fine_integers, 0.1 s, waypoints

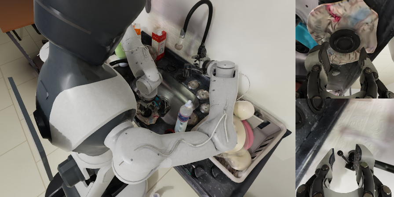R 617 11 194, 34 84 -42, 16 39 91, 38. L 240 3 41, -1 7 -100, -98 -18 0, 52. Camera -55 -353 777, 39 45 -81, 77 -64 1
61665,1056,19410,4808,24375,15623,3825,24046,326,4118,-23738,19864,791,5245

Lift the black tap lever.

61985,1440,22910,5035,24307,15648,3822,24110,244,4107,-23732,19874,786,5250
